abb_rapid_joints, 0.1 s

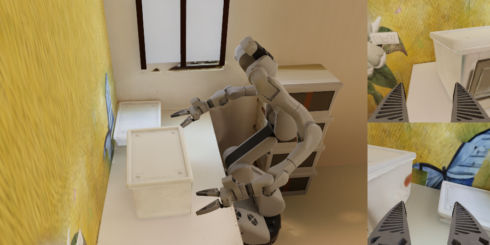R joints -102 -6 -15 -147 -15 -30 -1, 410 -121 218, 90 13 -42, 20 -97 12, 119. L joints 106 23 -42 -104 -32 -5 -36, 351 533 196, 92 -10 -37, -14 -99 -9, 119. Camera 524 1571 1377, -8 -82 -56, -99 10 0
T_ROB_R: MoveAbsJ [-102.2,-5.6,-15.3,-147.0,-15.5,-29.9,-1.2], vmax, fine, tool0;
T_ROB_R: g_MoveTo 118.7;
T_ROB_L: MoveAbsJ [106.0,23.2,-42.4,-104.2,-31.8,-4.9,-35.6], vmax, fine, tool0;
T_ROB_L: g_MoveTo 118.7;

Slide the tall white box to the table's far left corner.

T_ROB_R: MoveAbsJ [-98.1,-6.0,-17.4,-143.9,-17.3,-31.3,-1.4], vmax, fine, tool0;
T_ROB_R: g_MoveTo 118.6;
T_ROB_L: MoveAbsJ [101.0,26.9,-41.1,-98.0,-30.4,-6.4,-37.2], vmax, fine, tool0;
T_ROB_L: g_MoveTo 117.8;
